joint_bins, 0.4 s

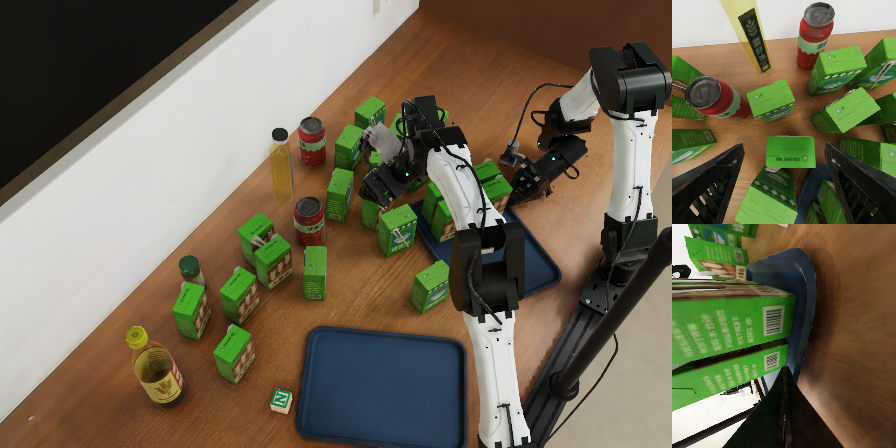R joints -45 125 57 -58 -56 -43, 251 -304 20, 34 81 -48, -17 -44 -88, 0. L joints -45 141 132 -53 -25 -35, 467 -108 137, 59 0 -81, -3 -100 -3, 88. Camera 78 580 1101, 33 -47 -82, -82 -58 0

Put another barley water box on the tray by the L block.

128 128 128 128 128 128 0 129 134 128 128 132 127 226
